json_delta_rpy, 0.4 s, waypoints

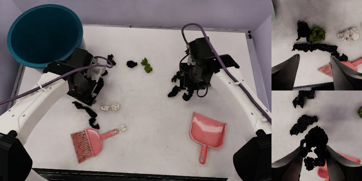R 411 -204 89, 27 1 -96, 5 -100 0, 39. L 347 216 71, 13 -3 -99, -41 -91 -3, 60. Camera 147 2 763, 34 1 -94, 4 -100 1

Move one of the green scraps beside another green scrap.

{"right": {"position": {"x": -25.9, "y": 168.0, "z": 10.7}, "rotation": {"roll": 0.1, "pitch": -2.1, "yaw": -1.1}, "grip": 0.42}, "left": {"position": {"x": -1.0, "y": -0.1, "z": 2.0}, "rotation": {"roll": 0.3, "pitch": 0.0, "yaw": -0.3}}}
